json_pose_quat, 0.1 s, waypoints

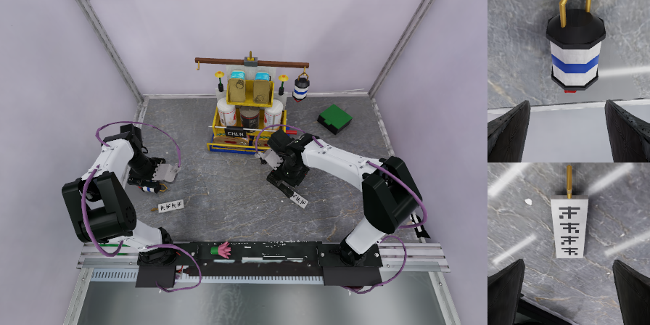R 224 -133 75, 4 6 -100, 80 -60 0, 69. L 260 414 87, 2 1 -100, -99 15 -2, 58. Camera -108 16 857, 49 3 -87, 1 -100 -3
{"right": {"position": [0.224, -0.133, 0.075], "rotation": [0.018, -0.895, -0.444, -0.033], "gripper": 0.069}, "left": {"position": [0.260, 0.414, 0.087], "rotation": [0.011, -0.652, 0.758, -0.005], "gripper": 0.058}}

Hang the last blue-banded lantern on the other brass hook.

{"right": {"rotation": [0.019, -0.896, -0.442, -0.038], "gripper": 0.071}, "left": {"position": [0.255, 0.413, 0.084], "rotation": [-0.002, -0.654, 0.756, -0.002]}}
